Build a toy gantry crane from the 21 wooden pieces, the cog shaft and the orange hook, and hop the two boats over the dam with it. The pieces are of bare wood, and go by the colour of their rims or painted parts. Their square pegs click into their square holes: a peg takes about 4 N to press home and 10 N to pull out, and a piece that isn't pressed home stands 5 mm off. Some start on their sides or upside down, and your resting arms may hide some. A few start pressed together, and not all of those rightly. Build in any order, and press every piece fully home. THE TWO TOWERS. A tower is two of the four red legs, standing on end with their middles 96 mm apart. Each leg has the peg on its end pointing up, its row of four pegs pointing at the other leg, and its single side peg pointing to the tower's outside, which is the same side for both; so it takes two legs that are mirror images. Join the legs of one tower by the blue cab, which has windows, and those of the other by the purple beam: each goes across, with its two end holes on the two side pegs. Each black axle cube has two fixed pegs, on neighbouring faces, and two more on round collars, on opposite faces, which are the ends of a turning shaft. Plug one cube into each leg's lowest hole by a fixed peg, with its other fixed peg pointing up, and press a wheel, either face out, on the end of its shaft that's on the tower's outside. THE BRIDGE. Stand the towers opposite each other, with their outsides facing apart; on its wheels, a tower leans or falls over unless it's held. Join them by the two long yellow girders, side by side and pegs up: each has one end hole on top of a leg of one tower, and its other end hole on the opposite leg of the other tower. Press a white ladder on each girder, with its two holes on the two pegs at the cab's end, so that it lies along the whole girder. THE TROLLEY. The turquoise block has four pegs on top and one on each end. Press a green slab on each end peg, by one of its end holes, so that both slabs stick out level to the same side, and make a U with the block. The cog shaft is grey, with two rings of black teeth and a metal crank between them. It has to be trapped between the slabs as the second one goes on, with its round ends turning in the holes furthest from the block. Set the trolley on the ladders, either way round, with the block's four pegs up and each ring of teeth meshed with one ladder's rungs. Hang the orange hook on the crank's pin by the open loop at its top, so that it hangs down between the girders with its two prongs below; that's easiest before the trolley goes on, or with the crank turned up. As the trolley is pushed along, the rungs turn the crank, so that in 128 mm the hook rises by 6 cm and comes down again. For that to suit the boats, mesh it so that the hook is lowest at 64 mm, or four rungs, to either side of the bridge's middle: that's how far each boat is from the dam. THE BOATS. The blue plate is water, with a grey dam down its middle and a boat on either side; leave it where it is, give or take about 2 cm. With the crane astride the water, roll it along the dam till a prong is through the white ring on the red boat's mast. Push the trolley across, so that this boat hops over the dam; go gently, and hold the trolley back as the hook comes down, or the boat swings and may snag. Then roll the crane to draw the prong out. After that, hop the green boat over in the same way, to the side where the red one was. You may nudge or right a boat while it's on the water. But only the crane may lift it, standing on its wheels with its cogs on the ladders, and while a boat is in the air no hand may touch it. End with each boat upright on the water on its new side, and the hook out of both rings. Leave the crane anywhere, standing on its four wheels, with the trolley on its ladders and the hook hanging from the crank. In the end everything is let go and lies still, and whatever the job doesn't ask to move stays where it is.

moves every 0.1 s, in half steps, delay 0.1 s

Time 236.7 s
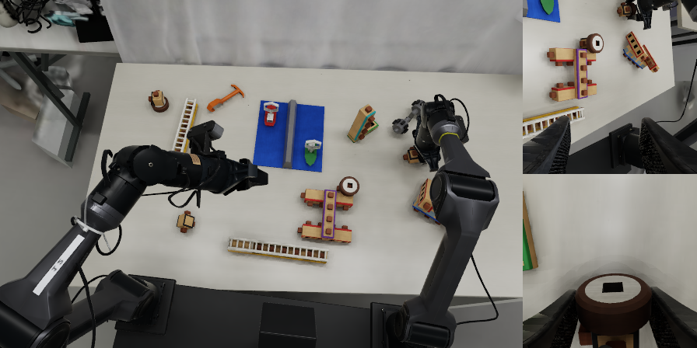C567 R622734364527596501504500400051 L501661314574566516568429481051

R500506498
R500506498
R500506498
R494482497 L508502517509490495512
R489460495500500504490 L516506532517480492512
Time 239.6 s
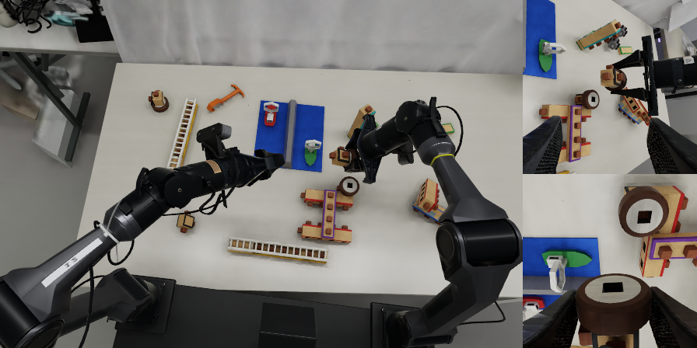C567 R554699343465593508489505401051 L509665326572553545566427482063

R412430472509504527490
R410430472509504527490
R412430472509504527490
R412430470509504527490
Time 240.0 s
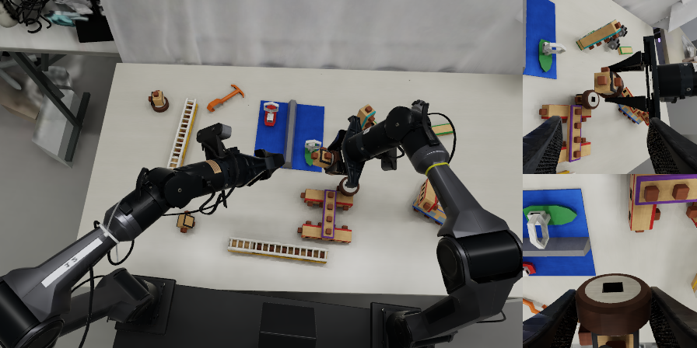C567 R541693339454588511486505401051 L509665326572553545566427482063

R414428470511504529490
R418430471509502527490
R439440479508502521490
R449446480508502519490
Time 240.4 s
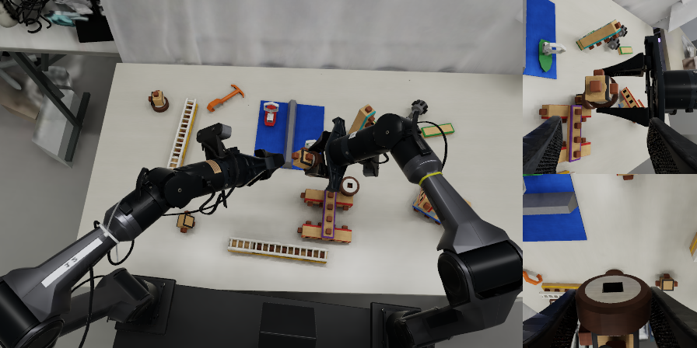C567 R531688336446583513484505401051 L509665326572553545566427482063

R453448479508502517490
R456448481508502517490
R460448482508502515490
R466452482508500515490
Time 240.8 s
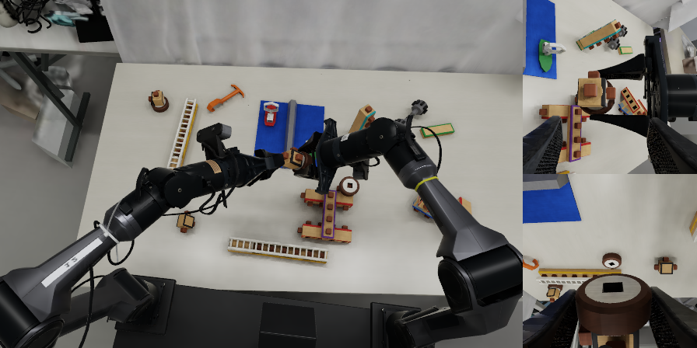C567 R525685334442580515482506402051 L509665326572553545566427482063

R472454483506500513490
R474456485506500513490
R474456485507500511490
R474454485507500511490
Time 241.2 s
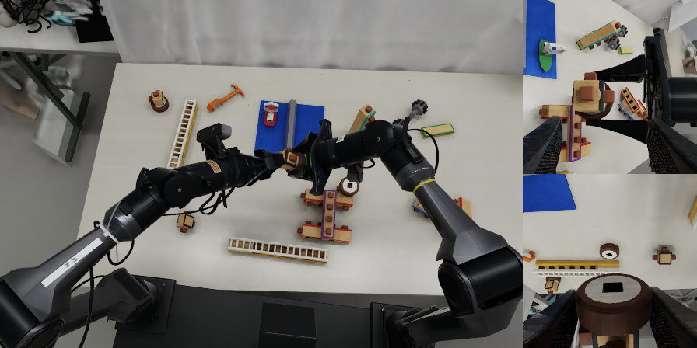C567 R521683333439578516481505402051 L509665326572553545566427482063

R476456485507500511490
R480458486505500511490
R484460488505500509490
R489462489507500509490
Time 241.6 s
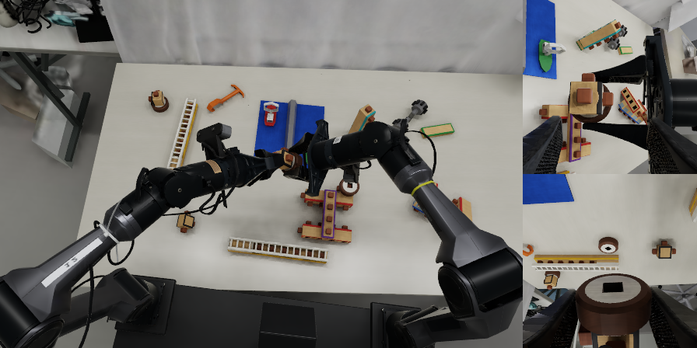C567 R519682333438577516481505402051 L509665326572553545566427482063

R491462489507500507490
R491464489507500507490
R491464489507498507490
R491470491505498506490
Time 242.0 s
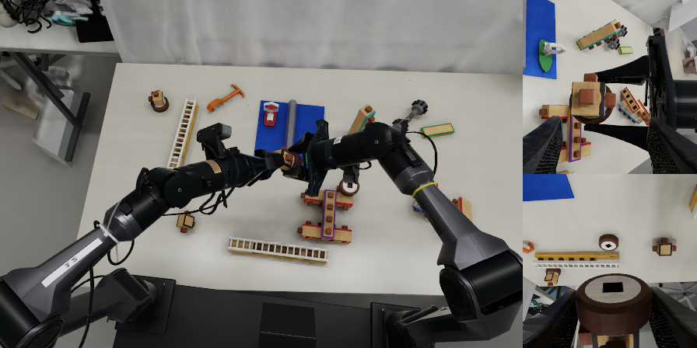C567 R519680332436575518481507402051 L509665326572553545566427482063

R495482494
R498492496
R498494498
hold
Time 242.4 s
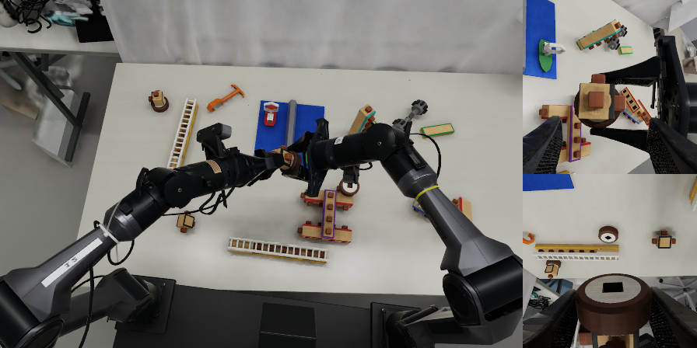C567 R518678332435574518481507402051 L509665326572553545566427482063

hold
hold
hold
hold
hold
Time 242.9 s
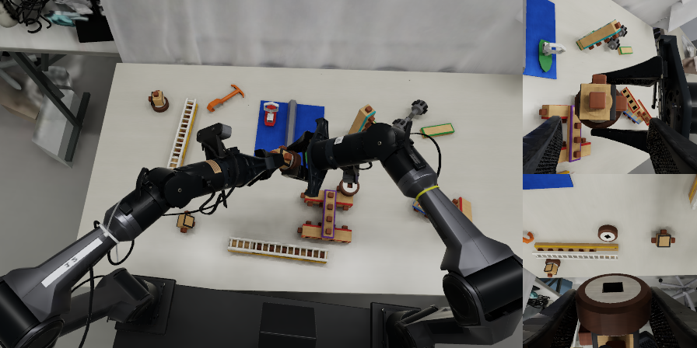C567 R518677331435574518481507402051 L509665326572553545566427482063

hold
L513510509
L524518517
L529522521
L522512514
L517508510500500496500
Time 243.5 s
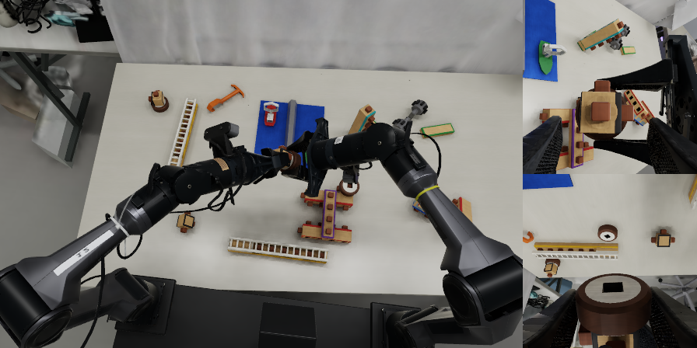C567 R518677331435574518481507402051 L512669329571554544567428481063

L517506510
L517508510
L515508508
L511504507
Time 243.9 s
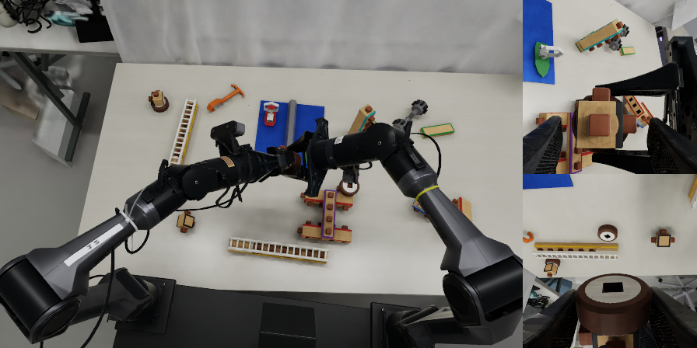C567 R518677331435574518481507402051 L515671331572554544566428480063

L511504507
L511504507
L511504505
L506502503
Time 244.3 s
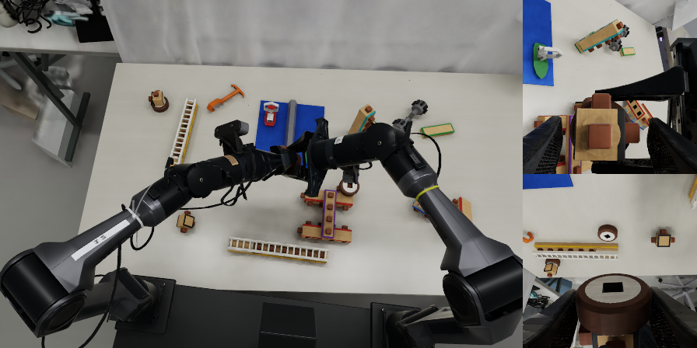C567 R518677331435574518481507402051 L516672332572553544566428480063

L506500501
L504500502
hold
L502498500498500498460
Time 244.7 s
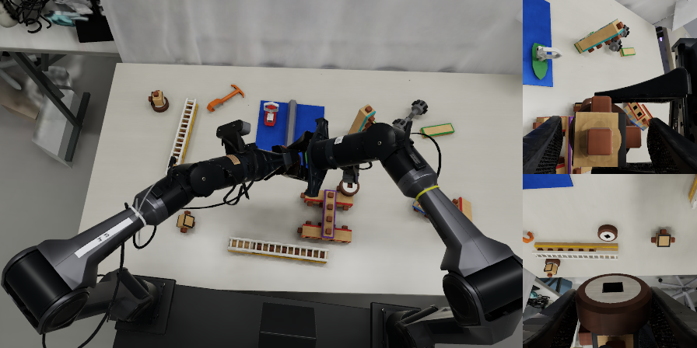C567 R518677331435574518481507402051 L517672332572553544566427480063

L502498500498500498460
L500498500498500498460
L500500500498500498460
L500500498498500498460
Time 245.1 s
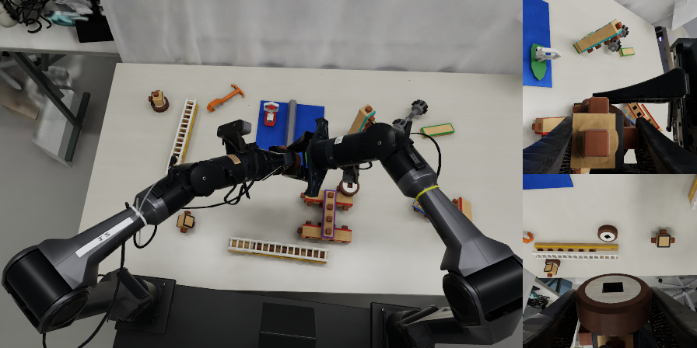C567 R518677331435574518481507402051 L517672332572553544566428480043

L500500498498500498460
hold
hold
hold
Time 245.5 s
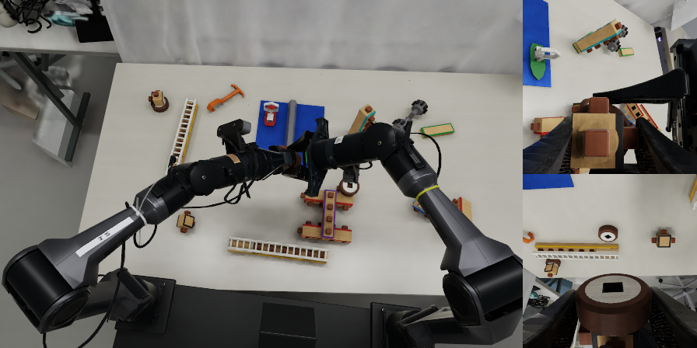C567 R518677332435574518481507402051 L517672332573553544565427480043

hold
R500498500
R500496498
R500496498500500500521
R500496500500500500521
